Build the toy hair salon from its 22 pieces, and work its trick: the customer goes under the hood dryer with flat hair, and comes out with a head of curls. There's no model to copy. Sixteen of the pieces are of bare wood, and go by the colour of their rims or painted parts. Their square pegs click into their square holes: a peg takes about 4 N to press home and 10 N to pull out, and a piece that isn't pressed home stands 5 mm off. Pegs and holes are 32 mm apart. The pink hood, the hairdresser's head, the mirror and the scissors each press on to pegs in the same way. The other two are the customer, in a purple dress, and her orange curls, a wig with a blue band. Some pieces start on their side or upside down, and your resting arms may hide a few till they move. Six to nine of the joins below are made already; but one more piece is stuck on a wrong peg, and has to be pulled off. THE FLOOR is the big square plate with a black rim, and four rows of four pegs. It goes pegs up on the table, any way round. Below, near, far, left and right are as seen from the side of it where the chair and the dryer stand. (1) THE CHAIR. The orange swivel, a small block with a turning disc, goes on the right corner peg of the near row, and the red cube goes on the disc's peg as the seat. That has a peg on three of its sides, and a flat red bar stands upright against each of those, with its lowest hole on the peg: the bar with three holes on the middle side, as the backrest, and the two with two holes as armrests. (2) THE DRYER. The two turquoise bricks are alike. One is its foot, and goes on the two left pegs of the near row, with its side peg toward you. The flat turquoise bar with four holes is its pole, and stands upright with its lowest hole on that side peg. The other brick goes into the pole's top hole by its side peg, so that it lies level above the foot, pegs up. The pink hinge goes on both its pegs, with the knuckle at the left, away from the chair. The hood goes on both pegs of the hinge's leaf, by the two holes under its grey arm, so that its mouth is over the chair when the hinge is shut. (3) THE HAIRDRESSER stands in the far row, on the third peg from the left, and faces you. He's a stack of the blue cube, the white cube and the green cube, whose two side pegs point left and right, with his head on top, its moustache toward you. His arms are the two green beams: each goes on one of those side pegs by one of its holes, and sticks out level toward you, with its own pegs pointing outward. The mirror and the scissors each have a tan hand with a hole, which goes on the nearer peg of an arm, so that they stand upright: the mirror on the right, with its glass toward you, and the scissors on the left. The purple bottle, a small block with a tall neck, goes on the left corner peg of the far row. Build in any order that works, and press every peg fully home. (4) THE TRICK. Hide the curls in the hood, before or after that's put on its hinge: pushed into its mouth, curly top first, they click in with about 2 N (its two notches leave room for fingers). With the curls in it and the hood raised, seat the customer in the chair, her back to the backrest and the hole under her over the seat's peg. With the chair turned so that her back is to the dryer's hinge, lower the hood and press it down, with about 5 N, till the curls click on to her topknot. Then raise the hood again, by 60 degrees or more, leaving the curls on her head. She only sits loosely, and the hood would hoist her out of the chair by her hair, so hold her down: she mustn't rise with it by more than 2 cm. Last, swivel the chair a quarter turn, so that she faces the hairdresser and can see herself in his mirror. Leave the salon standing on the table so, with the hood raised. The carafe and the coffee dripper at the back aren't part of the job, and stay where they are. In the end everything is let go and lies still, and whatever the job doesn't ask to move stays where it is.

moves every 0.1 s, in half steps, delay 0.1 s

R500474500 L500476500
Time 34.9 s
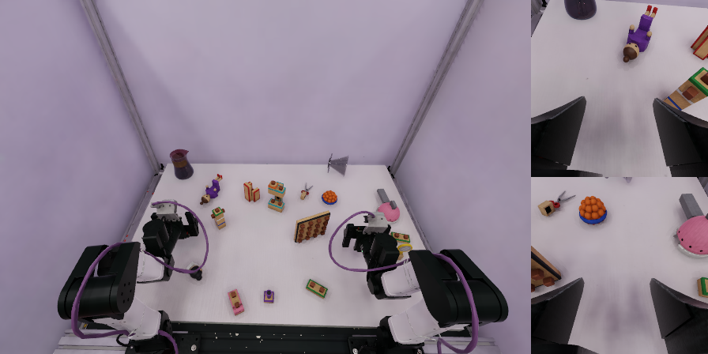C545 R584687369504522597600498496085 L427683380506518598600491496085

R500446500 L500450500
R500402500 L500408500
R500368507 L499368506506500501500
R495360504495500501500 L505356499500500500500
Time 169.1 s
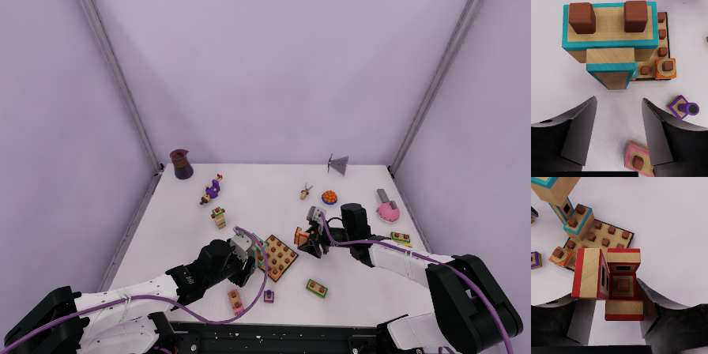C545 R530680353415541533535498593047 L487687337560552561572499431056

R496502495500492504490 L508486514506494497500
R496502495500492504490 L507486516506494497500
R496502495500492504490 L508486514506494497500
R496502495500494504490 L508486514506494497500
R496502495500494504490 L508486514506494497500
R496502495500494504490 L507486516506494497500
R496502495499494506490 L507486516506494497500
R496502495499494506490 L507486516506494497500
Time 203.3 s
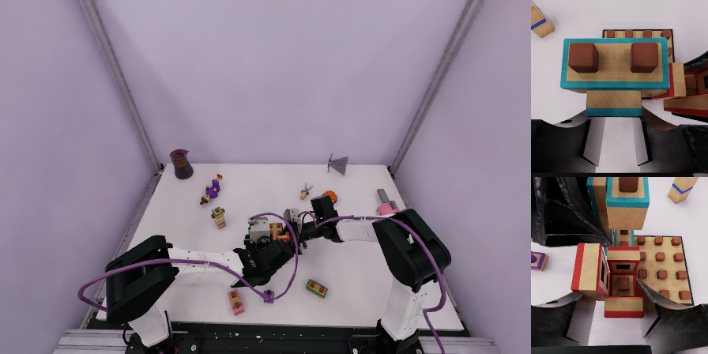C545 R511689354406534493493500600047 L495688352495549587600500505031

R548620461467520458490
R548620461465520457490
R548620461465520457490
R548620461465520457490
R549616454464518458490
R549610447461516459490
R549610447461516459490
R548610449461516459490
R549612447461516459490
R548612449461516459490
R548612449461516459490
R548610449461516459490
R548612449461516459490
R549612447461516459490
R549612452462518457490
R549614454464518458490
R549614454464518458490
R549614454464518458490
R549614454464518458490
R549614454464518458490
R549614454464518458490
R549614454464518458490
R549614454464518458490
R549614454464518458490
R535582467475516467490
R520552481487512479490
R509528492495510485490
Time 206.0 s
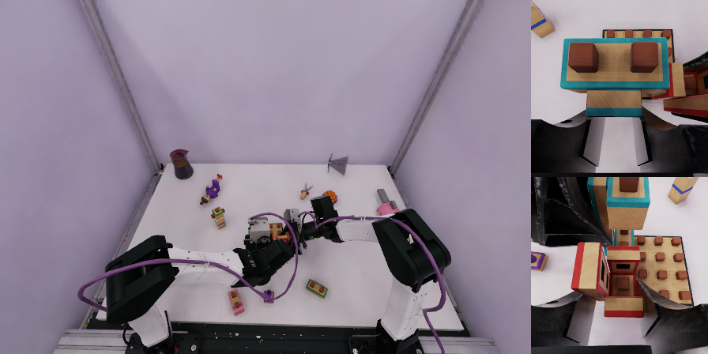C545 R511689354406534493493500600047 L495688352495549587600500505031

R499504502504508493490
R499508502505508487490
R498514499507508481490
R500516500507508479490
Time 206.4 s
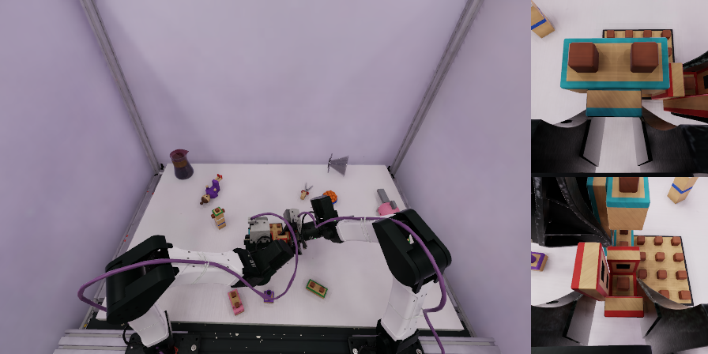C545 R511689354406535494494499600047 L495688352495549587600500505031

R500516500507508479490
R503516502506506482490
R507516504505508484490
R509516508504508486490
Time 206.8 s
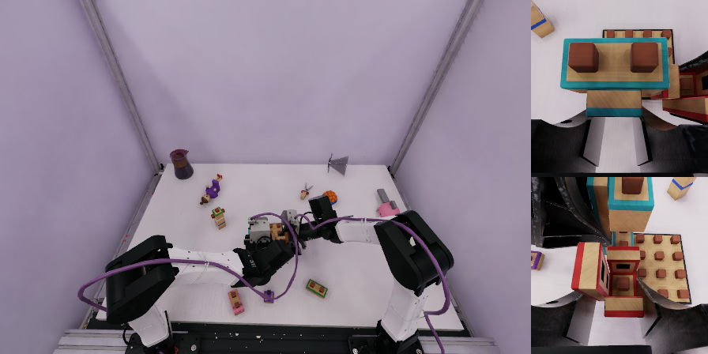C545 R511689354408539496494497600047 L495688352495549587600500505031

R513516510504508486490
R514516512504510486490
R515516513504510486490
R515516513504510486490
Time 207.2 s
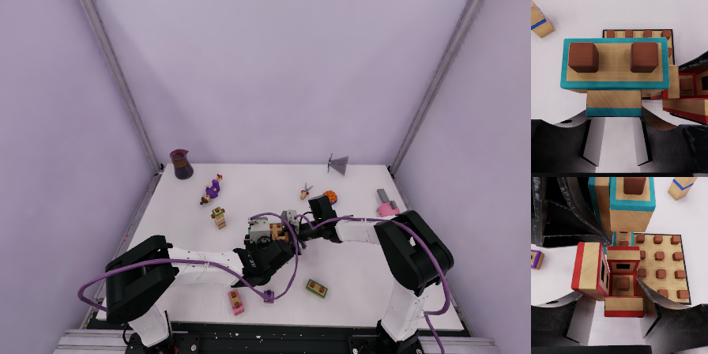C545 R511689354408539496494496600047 L495688352495549587600500505031

R515516513504510486490
R515516513501510491490
R514516512498510496490
R513516510495510501490
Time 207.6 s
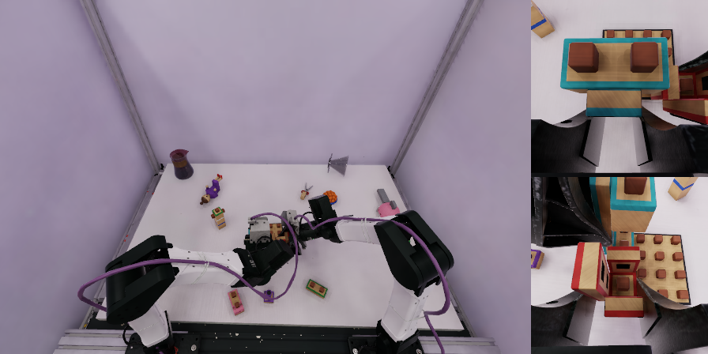C545 R511689354408539496493496600047 L495688352495549587600500505031

R510516506492508507490
R508516502490506510490
R507518500489504512490
R505520499490504506490
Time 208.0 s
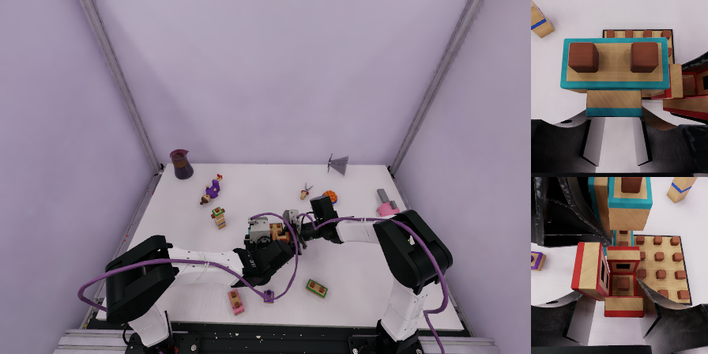C545 R511689354406535495494498600047 L495688352495549587600500505031

R504522500494506499490
R504522500496506495490
R506522501497508494490
R508522502497508494490
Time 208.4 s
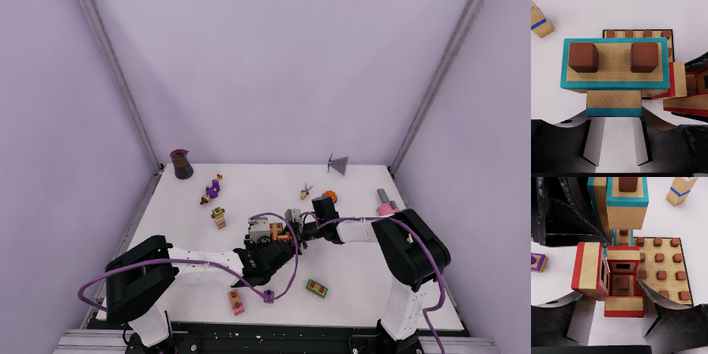C545 R511689354405531494494500600047 L495688352495549587600500505031

R508524502497508494490
R508522502497508494490
R508522502497508494490
R508522502497508494490
R508522502497508494490
R508524502497508494490
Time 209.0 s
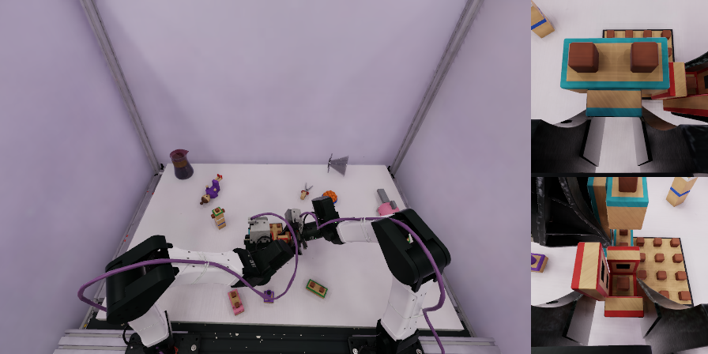C545 R511688354405531494494500600047 L495688352495549587600500505031

R508522502497506494490
R508522502497506494490
R508522502497506494490
R509514505499506495490
R509506508499506497490
R510504510499508497490
R509502512501508498490
R510504510501506498490
R512504511501506498490
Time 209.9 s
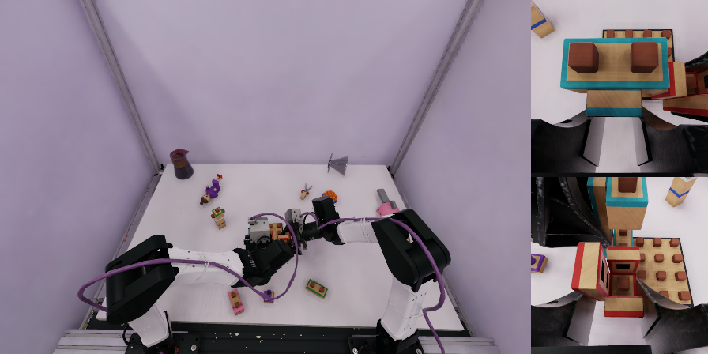C545 R511688354405531494494500600047 L495688352495549587600500505031

R515504511502506497490
R516506512502506497490
R512510507500506496490
R508512502499504495490
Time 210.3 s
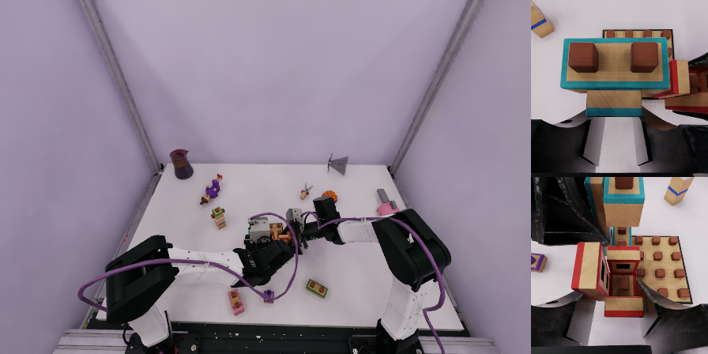C545 R512689355405531495495500600047 L495688352495549587600500505031

R506516501498504492490
R505518499496504491490
R502520497496504491490
R501518498498504492490
R501512503500504496490
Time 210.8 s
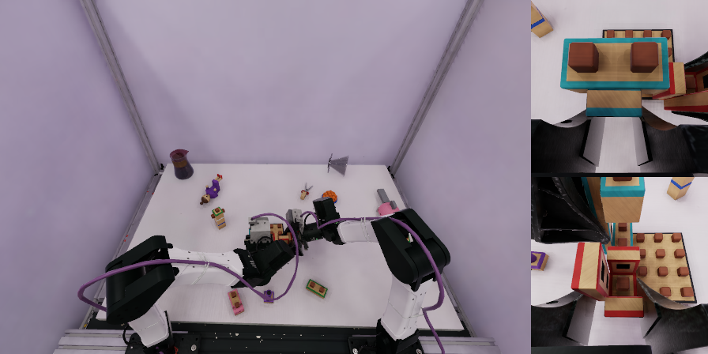C545 R512690354405532495495503600047 L495688352496549587600499505031

R502512504500504496490
R502512504501504494490
R501512503501504494490
R502512504501504494490
R502512504500504496490
R502512504500504496490
R501512503500504496490
R502512504501504494490
R502512504501504494490
R502512504501504494490
R501512503500504496490
R502512504500504496490
R502512504500504496490
R502512504500504496490
R502510504500504496490
R502512504500504496490
R502512504500504496490
R502510504500504496490
R502512504500504496490
R501512503500504496490
R502512504500504496490
R502510504500504496490
R502510504500504496490
R501512503500504496490
R507530495496506491490
R513546489492508486490
R516550488490510485490
R519558483486510480490
R523562481482512478490
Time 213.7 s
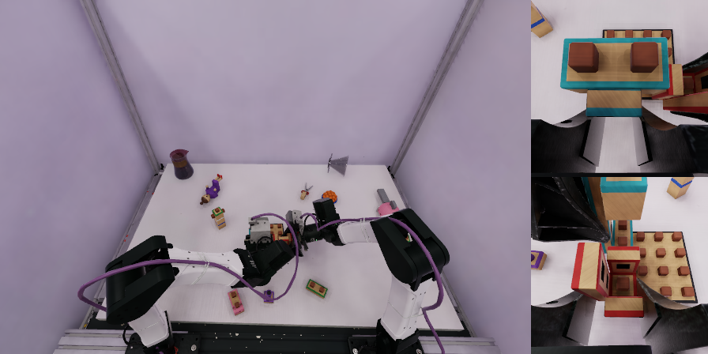C545 R512691354405532495496501600047 L495688351496549587600499505031

R525564477478512478490
R525566477479512476490
R528570475476512474490
R529576473474514473490
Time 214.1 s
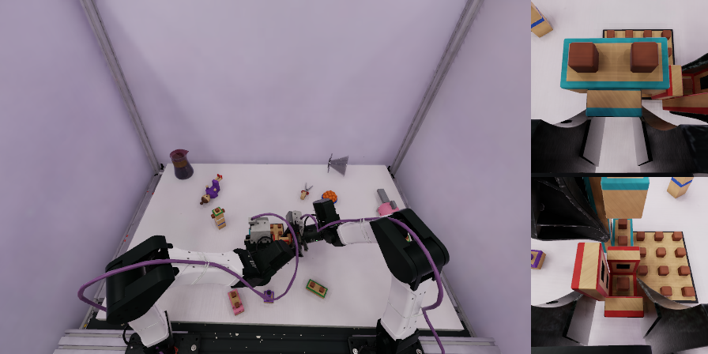C545 R512691354405532496496501600047 L495688351496549587600499505031

R531580470473514471490
R535586467470514469490
R536590465470514469490
R536588465470514469490
R536588465470514469490
R536588465470516469490
R536588465468516468490
R536588465468516468490
R536588465468516468490
R536588465468516468490
R536588465468516468490
R523558476480510479490 L499500502499500502524
R512526486490504490490 L499500502499500502524
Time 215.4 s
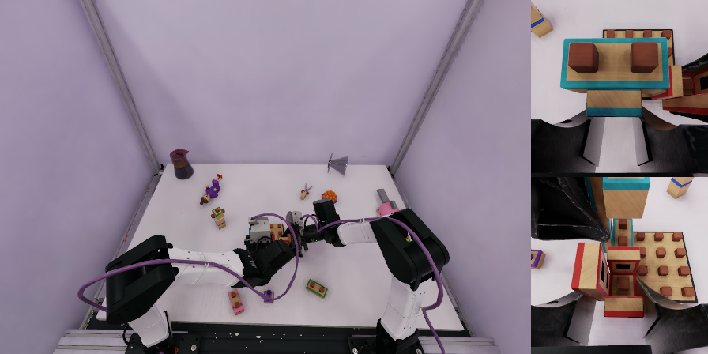C545 R512691354405532496496500600047 L495688351496549587600499505031

R499496497500500500490 L499500502499500502523
R489466507509494512490 L503508495
R492474507508496509490 L507506481494506499500
R494482506506498506490 L507502472494506499500
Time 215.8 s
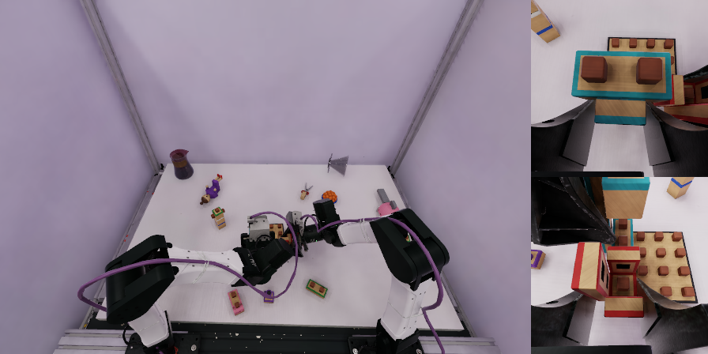C545 R512691354405532496496500600047 L494686353493546588600500508054

R499504502498508499490 L503496458494506499500
R505524499492516493490 L502492448492508498500
R505522499492528493490 L496490435490510497500
R504522500493536492490 L488490429488512497500
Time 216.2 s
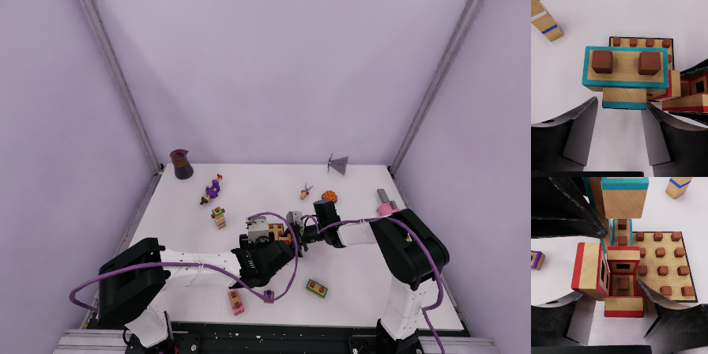C545 R512691354405531497497500600047 L494683350494546589600498507054

R504522500492546491490 L459504442484528491500
R503522502489554491490 L434524455479544488500
R503522502487560490490 L408532487478564485500
R504524505486564492490 L416518518484580479500
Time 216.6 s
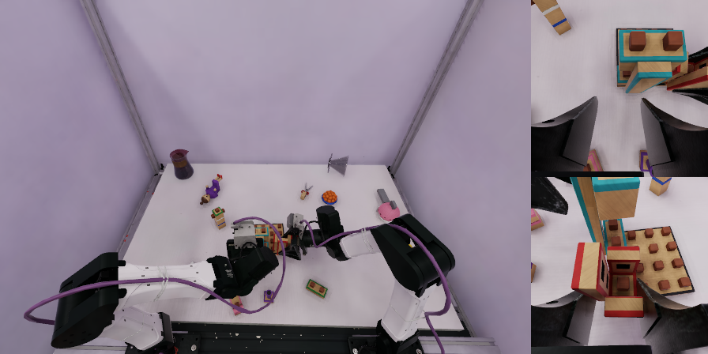C545 R512691354406531514514498599047 L484680344503548588600492500054

R506524506486564492490 L433502540501594482500
R509526505487564495490 L452498544519606488500
R509528505488564493490 L469500547535612499500
R510528503490564494490 L468500551551614504500
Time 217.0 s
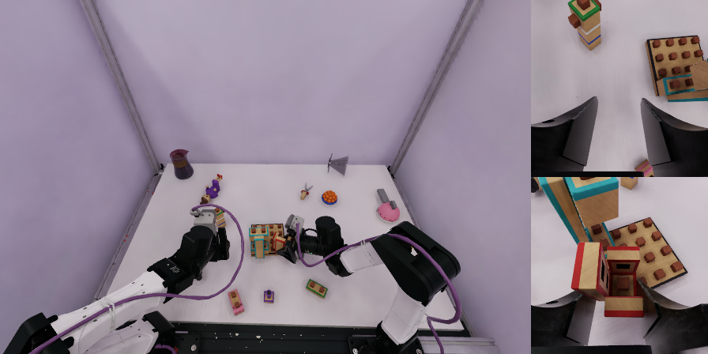C545 R512691356414532539541499591047 L462680353522548585597484484054

R511528504490564494490 L468500560562612505500
R514528504490564494490 L469502570569612505500
R517528503490564494490 L481510572564606500500
R520528502490564494490 L492514574560602495500
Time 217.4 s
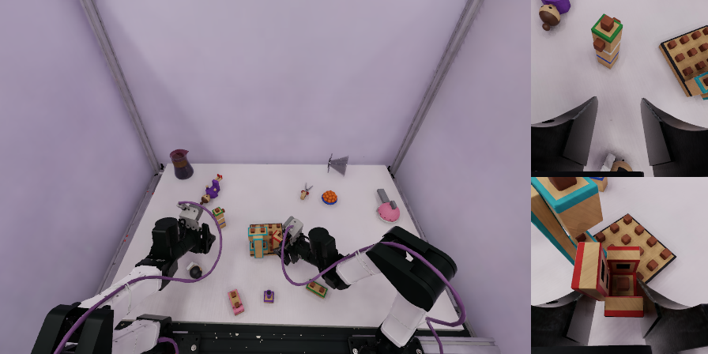C545 R511691357428531561564498577047 L449684364542540582591490459054

R522526501490564494490 L508508569554594490500
R522526501491562495490 L523490564551584488500
R523524504491560495490 L549474544546570487500
R521524507491560495490 L561478530535558488500
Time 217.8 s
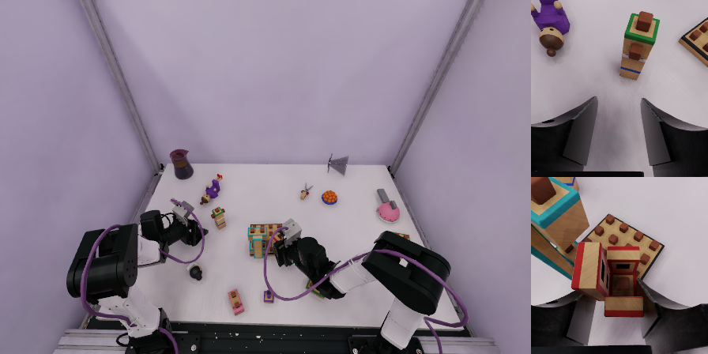C545 R511691357446531578582499557047 L442692378563529572576495435054

R522522506491556495490 L566490513522546490500
R522522506492552493490 L572498502512538491500
R520520505494548494490 L564498489509532492500
R520520505494544494490 L555498481507528492500
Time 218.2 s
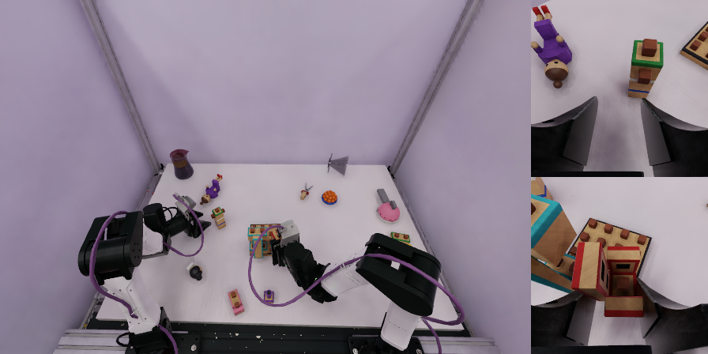C545 R511691358466532589593500536047 L445691385571521567569501427054

R519520504494540494490 L539502476503524490500
R520520502494536494490 L533504475501522491500
R518520501494530494490 L534506473499522490500
R518518501494528494490 L534508473498522492500
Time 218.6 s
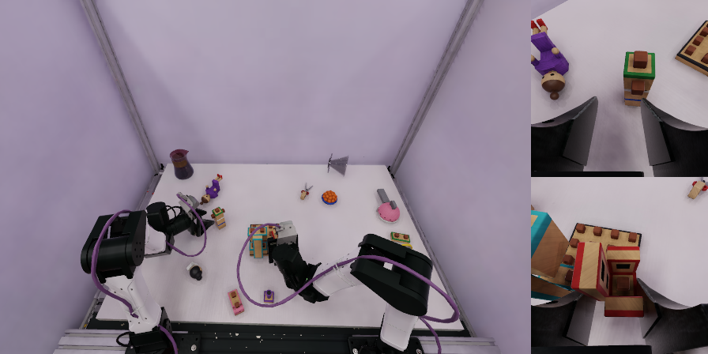C545 R512691359481532593598500520047 L447690386572519566567504426054

R516518500494524494490 L535508472498522492500
R516518500496522495490 L533510471496522491500
R514518499497516494490 L533510471496522491500
R514518499497512494490 L535510472496522491500
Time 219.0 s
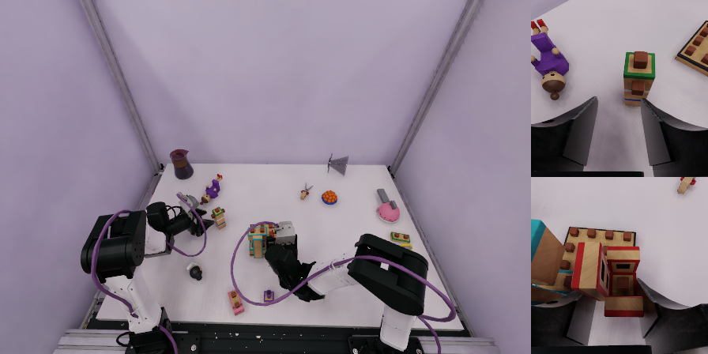C545 R512691359490532594599500511047 L447690386572519566567504426054

R514518499497508494490 L535510472498522492500
R514518499494506494490 L533510471496522491500
R514518499494506494490 L535510472496522491500
R514518499495506493490 L535510472498522492500
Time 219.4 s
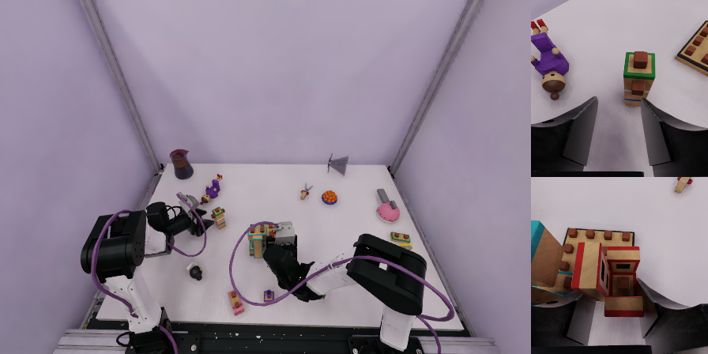C545 R512691359491532594600500509047 L447690386572519566567504426054

R513518498495504493490 L535510472496522491500
R514518496495504493490 L533510471496522491500
R513518498495504493490 L533510471496522491500
R513518498495504493490 L533510471498522492500
R513518498495506493490 L533510471496522491500
R513518498495504493490 L535510472496522491500
R513518498495504493490 L533510471498522492500
R514518499497504494490 L533510471498522492500
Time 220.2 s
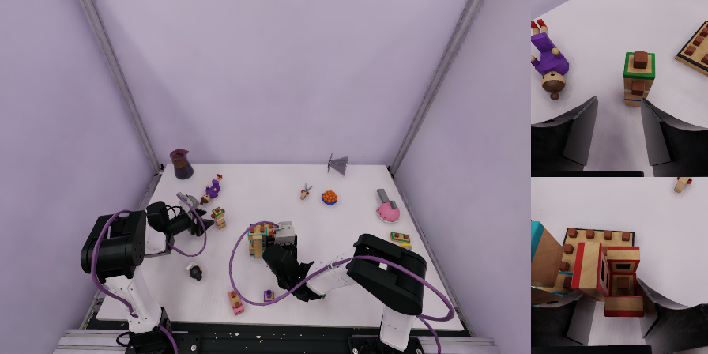C545 R512691359491532594600500509047 L447690386572519566567504426054

R513518498497504494490 L535510472498522492500
R513518498497504494490 L535510472496522491500
R513518498495504493490 L533510471496522491500
R514518499497504494490 L532510472498522492500
R514518499497504494490 L533510471498522492500
R513518498497504494490 L535510472496522491500
R513518498497504494490 L535510472496522491500
R513518498497504494490 L533510471496522491500
R513518498497504494490 L533510471498522492500
R514518499497504494490 L533510471498522492500
R514518499497504494490 L535510472498522492500
R514518499497504494490 L528508479498514492500
R513518498497504494490 L524506486499508495500
R514518496495504493490 L524508486499506495500
R513518498497504494490 L533512479497510494500
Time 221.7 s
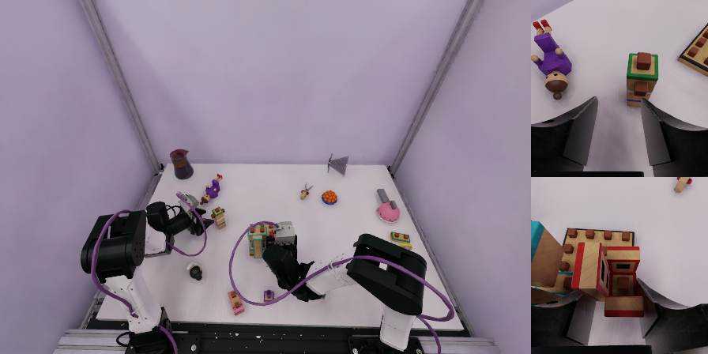C545 R512691359491532594600500509047 L447689387571519568569504428054

R514518499497504494490 L539514472498514492500
R514518499497504494490 L547516467496518491500
R514518499497504494490 L546518464496520491500
R513518498497504494490 L543518465496520491500
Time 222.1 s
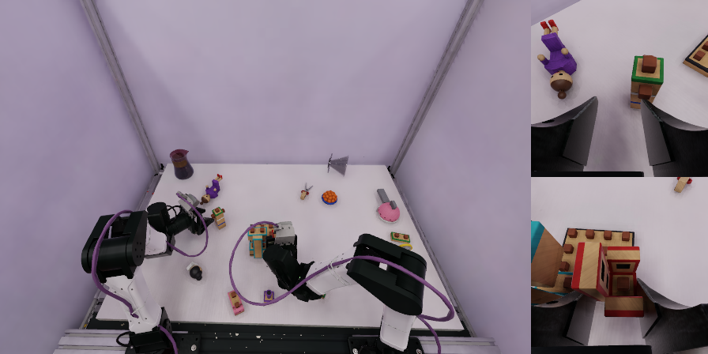C545 R512691359491532594600500509047 L447689387568518571571505430054

R513518498497504494490 L542520464494520490500
R513518498497504494490 L540522463493520492500
R514518499497504494490 L539522465493520492500
R514518499497504494490 L536522465493520492500
